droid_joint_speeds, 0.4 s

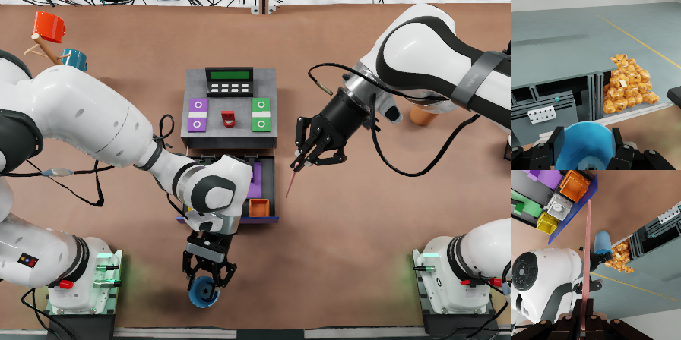R joints 9 -27 34 -138 68 101 67, 158 -61 385, -49 59 -64, -77 -64 0, 7. L joints -23 25 -50 -140 -31 115 146, -83 168 128, -82 29 -49, 33 94 0, 56. Camera -99 22 1033, 36 1 -93, 0 -100 -1

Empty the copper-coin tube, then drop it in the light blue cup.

[0.00, 0.00, 0.00, 0.00, 0.00, 0.00, 0.00, 1.00, 0.19, -0.25, -0.10, -0.01, -0.13, -0.16, -0.04, 0.38]
